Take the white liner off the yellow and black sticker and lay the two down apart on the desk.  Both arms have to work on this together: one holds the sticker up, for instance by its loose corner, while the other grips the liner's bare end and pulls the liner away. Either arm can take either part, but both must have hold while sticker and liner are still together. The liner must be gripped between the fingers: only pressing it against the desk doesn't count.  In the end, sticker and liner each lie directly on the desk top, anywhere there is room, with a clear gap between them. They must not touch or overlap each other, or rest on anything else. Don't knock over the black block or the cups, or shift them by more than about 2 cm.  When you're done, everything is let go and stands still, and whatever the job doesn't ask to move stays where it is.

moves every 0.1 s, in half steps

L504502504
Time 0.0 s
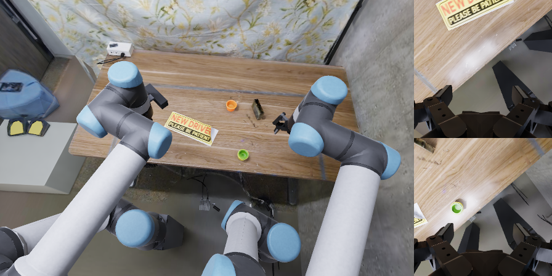C565 R573679332499600500567501426085 L450681344499600498567499426085

L513508517500494502500
L531518534500486504500
L548528550498478506500
L565540563499472508500
L578552574501466508500
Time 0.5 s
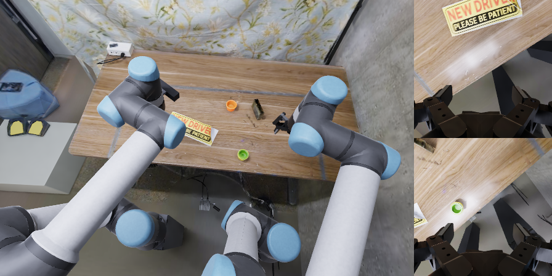C565 R573679332499600500567501426085 L459687353495600497577502437085

L590564579503462510500
L600576578503460512500
L608586576503458512500
L612598572505458512500
L613604563507458511500
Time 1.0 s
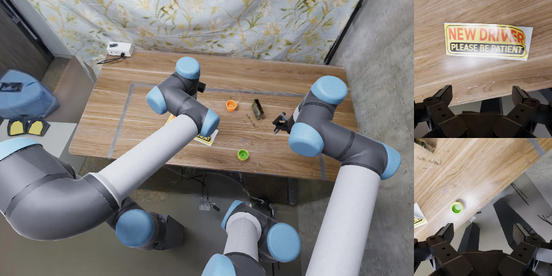C565 R573679332499600500567501426085 L483705371488599497593510465085

L610610552507458511500
L604610542507460511500
L593606533507464510500
L582596524509470509500
L567582515509474507500
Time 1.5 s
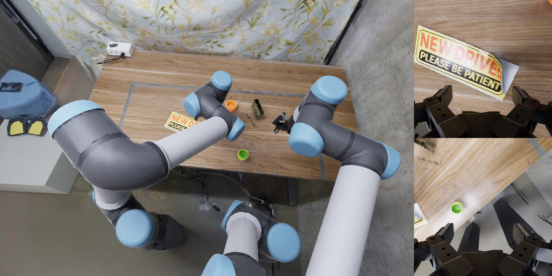C565 R573679332499600500567501426085 L505729379481598499598519494085

L549564508506482506500
L528542504502488504500
L512520501
L504506500
hold
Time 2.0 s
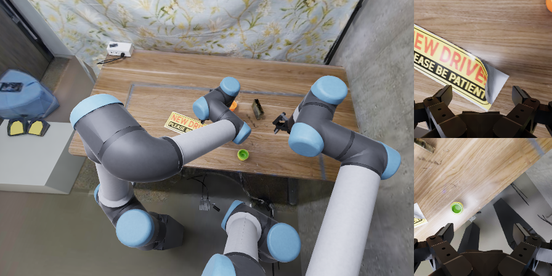C565 R573679332499600500567501426085 L510735381479598500598521501085

L500504498
L500504498
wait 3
R500500500500500500460 L498510498500500500460
R500500500500500500460 L496518498500500500460
R500500500500500500460 L496522498500500500460
R500500500500500500460 L496522498500500500463
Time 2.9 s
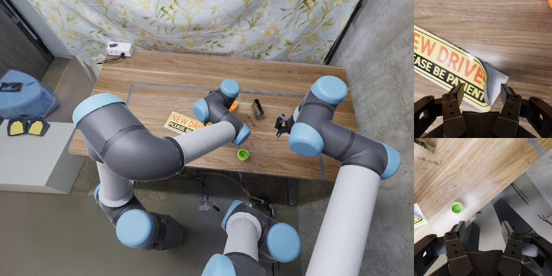C565 R573679332499600500567501426047 L510738380479598500598521501049

R500500500500500500474 L494520498500500500479
R500500500500500500487 L494520498500500500488
L494518498
L494516498
L494514498
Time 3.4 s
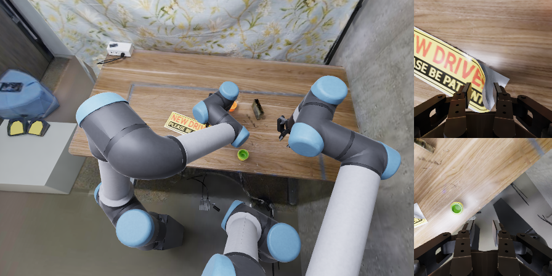C565 R573679332499600500567501426027 L510741380479598500598521501032

L494512498
L492512499
L492512499
L492512499
L494510498
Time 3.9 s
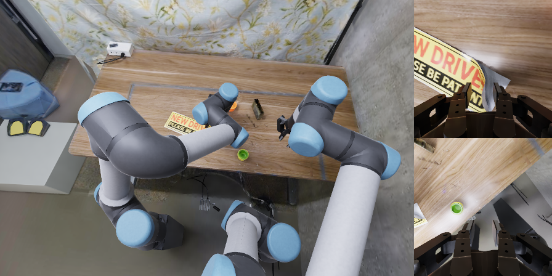C565 R573679332499600500567501426027 L509743380479598500598521501032

L494510498
L492510499
L492510499
L492508499
L494508498
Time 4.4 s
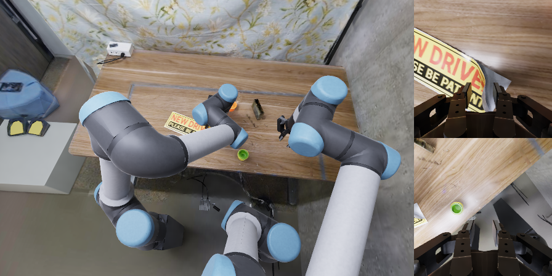C565 R573679332499600500567501426027 L509744380479598500598521501032

L494510498
L494510498
L492510499
L492508499
L492510499
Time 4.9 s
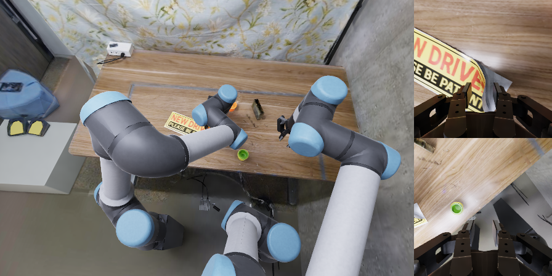C565 R573679332499600500567501426027 L509745380479598500598521501032

L494508498
L494506500
L494504500
L494504500
L496502498
L496502498
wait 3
L498500500500500500468
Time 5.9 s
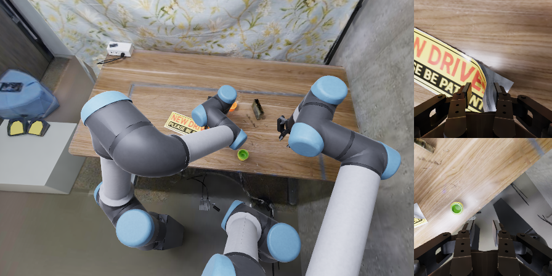C565 R573679332499600500567501426027 L508746380479598500598521501032

L498500500500500500468
L498500500500500500468
L500500500500500500483
hold
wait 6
L500488500
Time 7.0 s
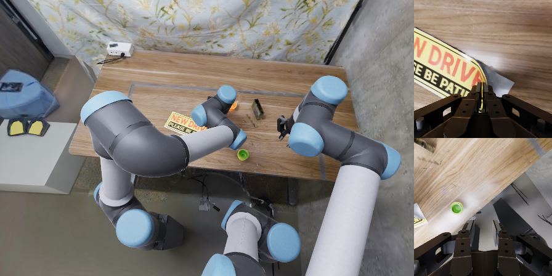C565 R573679332499600500567501426027 L508746380479598500598521501002

L500476500
L500466500
L502472502
L502482502
L502492502
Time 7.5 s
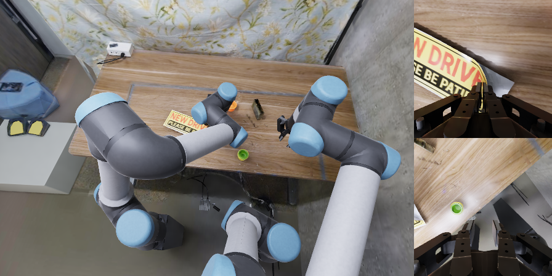C565 R573679332499600500567501426027 L508742380479598500598521501002

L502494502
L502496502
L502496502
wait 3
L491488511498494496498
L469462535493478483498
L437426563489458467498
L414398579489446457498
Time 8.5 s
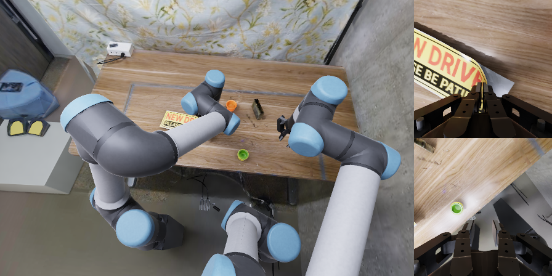C565 R573679332499600500567501426027 L501733387492599493598509517002

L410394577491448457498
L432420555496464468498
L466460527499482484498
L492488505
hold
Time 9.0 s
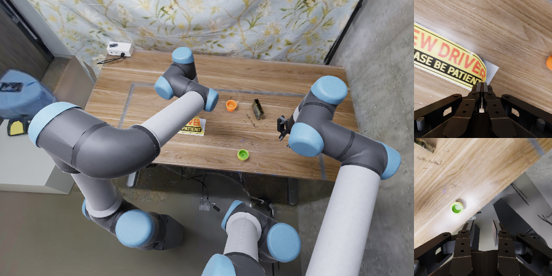C565 R573679332499600500567501426027 L490721396512599491593493537001

hold
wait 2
L508520497499502512499
L519564490501506536499
L531598488504512558499
L529588488506512554499
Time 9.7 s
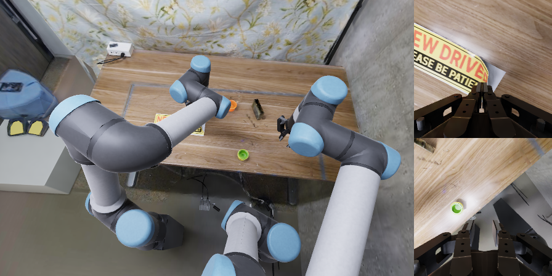C565 R573679332499600500567501426027 L494732395488599492594513533001

L517548493502508530499
L506516498501502508499
L500504500
L498504500
L498504498
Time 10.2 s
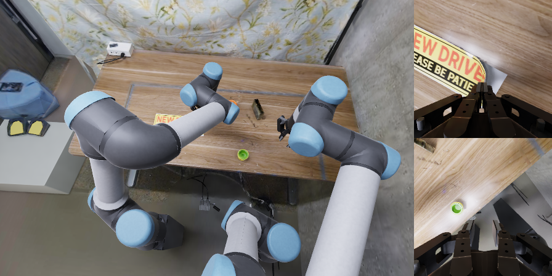C565 R573679332499600500567501426027 L495735394481598494593520531001

L498504498
L498504498
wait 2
L498510500500500502531
L496516500500498502531
L494522498500498500531
L494522498498500500518
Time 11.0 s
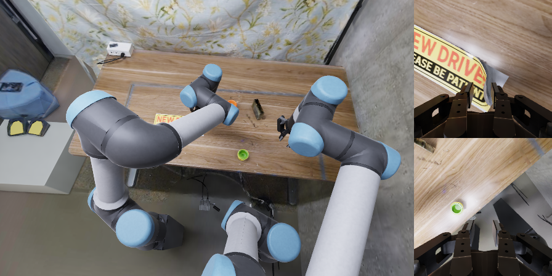C565 R573679332499600500567501426027 L494737394480598494593521531029

L496522498498500500505
L496520498
L496518498
L496516498
L496516498
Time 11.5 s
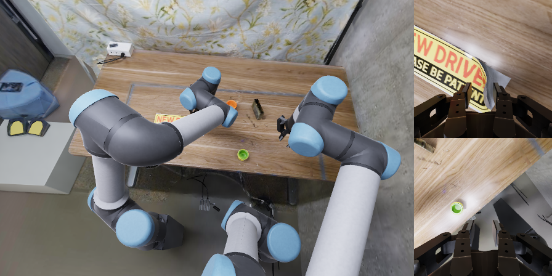C565 R573679332499600500567501426027 L494741394480598493593521531032

L496514498
L496510498
L496510500
L496510500
L496512500
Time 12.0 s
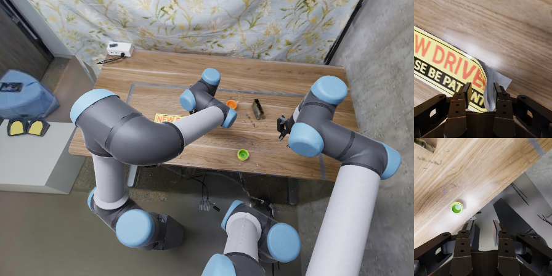C565 R573679332499600500567501426027 L493743394480598493593521531032

L498510498
L496510498
L496510498
L498510498
L498510498
